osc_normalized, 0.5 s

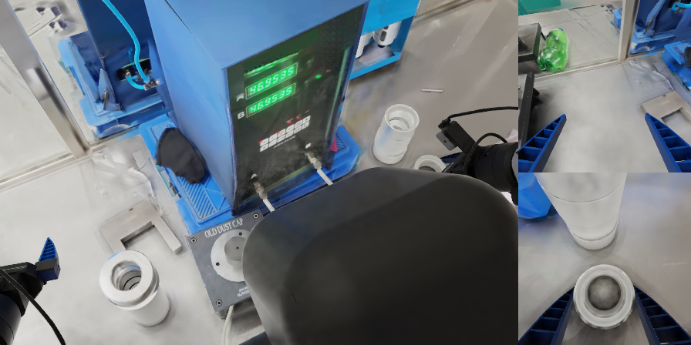R 301 -481 22, 55 15 -82, 26 -97 0, 70. L 444 321 171, 80 -21 -57, -25 -97 0, 102. Camera 15 81 955, 43 -22 -88, -45 -89 0

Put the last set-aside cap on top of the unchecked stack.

[0.000, 0.006, 0.104, 0.000, 0.000, 0.000, 0.43, 0.000, 0.000, 0.000, 0.000, 0.000, 0.000, -1.00]
